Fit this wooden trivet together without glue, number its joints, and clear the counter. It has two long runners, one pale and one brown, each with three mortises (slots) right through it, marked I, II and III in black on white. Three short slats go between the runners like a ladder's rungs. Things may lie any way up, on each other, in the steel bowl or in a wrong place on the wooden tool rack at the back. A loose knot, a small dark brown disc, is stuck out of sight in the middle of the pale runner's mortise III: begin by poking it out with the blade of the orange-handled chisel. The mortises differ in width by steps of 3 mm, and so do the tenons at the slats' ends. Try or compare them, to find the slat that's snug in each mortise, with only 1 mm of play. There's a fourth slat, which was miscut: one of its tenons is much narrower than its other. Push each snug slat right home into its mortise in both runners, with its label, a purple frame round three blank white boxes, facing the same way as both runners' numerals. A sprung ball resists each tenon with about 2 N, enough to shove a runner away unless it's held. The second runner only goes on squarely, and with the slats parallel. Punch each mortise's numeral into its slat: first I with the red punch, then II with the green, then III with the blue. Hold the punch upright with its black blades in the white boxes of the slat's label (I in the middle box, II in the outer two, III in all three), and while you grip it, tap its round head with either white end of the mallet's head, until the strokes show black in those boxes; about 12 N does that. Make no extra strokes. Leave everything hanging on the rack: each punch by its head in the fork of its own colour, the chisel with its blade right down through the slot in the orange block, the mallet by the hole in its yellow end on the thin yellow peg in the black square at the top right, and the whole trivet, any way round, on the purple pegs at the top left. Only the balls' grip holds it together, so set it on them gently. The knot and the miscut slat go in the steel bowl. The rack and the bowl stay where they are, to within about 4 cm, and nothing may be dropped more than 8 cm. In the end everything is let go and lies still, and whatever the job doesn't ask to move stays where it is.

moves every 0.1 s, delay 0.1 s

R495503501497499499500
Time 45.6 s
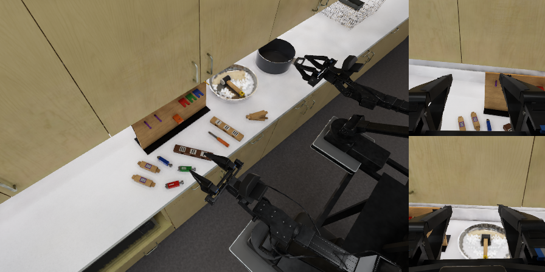C558 R600669443428496570570499572065 L496665328421493561561502579065

R490505502495498497500
R477512502490495494500
R466516502486492492500
R462520500483492490500
R462522500483492489500
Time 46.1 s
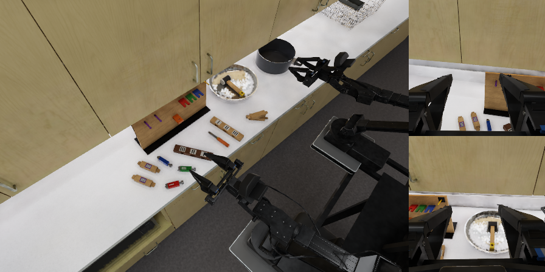C558 R593674444425511565566503575065 L496665328421493561561502579065

R463522497484493489500
R464523496484493489500
R473516496488495492500
R474516494489495492500
R472519493487495491500
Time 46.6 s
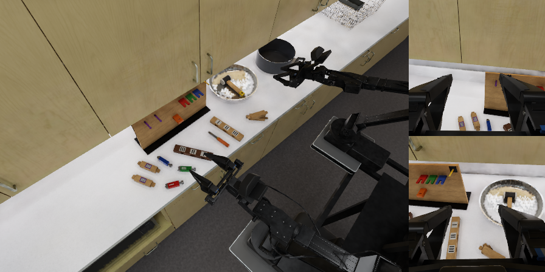C558 R580686443425538553561510579065 L496665328421493561561502579065

R477514494491496493500
R477515492490497492500
R475518490489497490500
R477516491491496491500
R478518489492496491500
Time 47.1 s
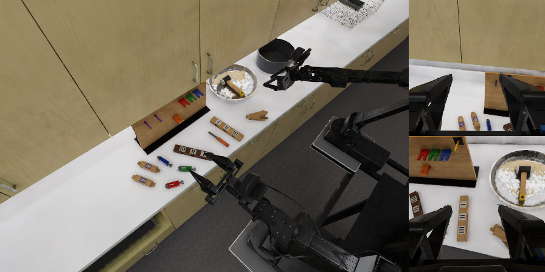C558 R570697440431560540559515580065 L496665328421493561561502579065

R477521488490497490500
R481515489493498492500
R482516487493498491500
R481519486492498489500
R482517487493498490500
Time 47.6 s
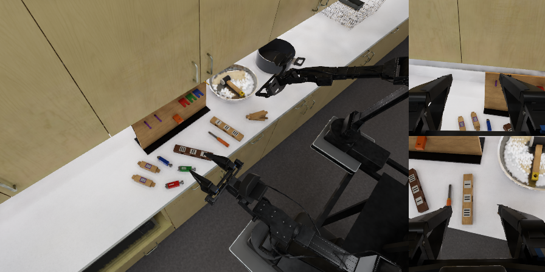C558 R564707436441575530560516579065 L496665328421493561561502579065

R483519485493498489500
R482522484492498488500
R485515486494498491500
R485517487495499490500
R482521487495500488500
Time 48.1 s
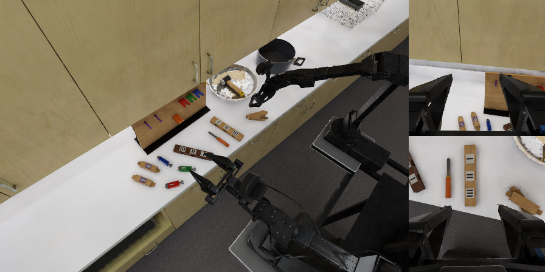C558 R559719430457588519561513578065 L496665328421493561561502579065

R485514490496500492500
R481513496497499493500
R476516502497500493500
R478514503497500494500
R477515503498499495500
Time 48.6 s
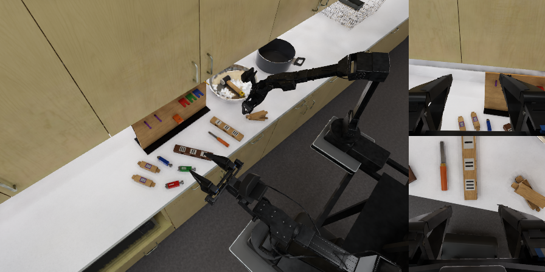C558 R553731429473595513563508577065 L496665328421493561561502579065

R474517506498499495500
R477515505498499496500
R478516505498499496500
R478520505497499495500
R479520506497500495500
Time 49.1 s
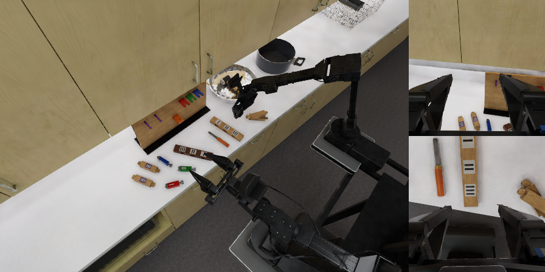C558 R545743431484598508563505577065 L496665328421493561561502579065

R481522506497500495500
R481523507498500496500
R483519506498500497500
R486517506498499497500
R487514506498500498500
